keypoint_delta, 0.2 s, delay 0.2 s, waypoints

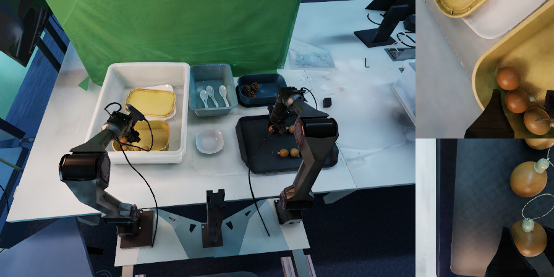R 293 840 546, 1 100 -3, 27 -3 -96, 36. L -355 811 507, -26 90 35, 76 41 -50, 51. Camera 893, 0 86 51, 100 1 0

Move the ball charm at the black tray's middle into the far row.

R507506503501499494494501516 L501500500502502500495498504
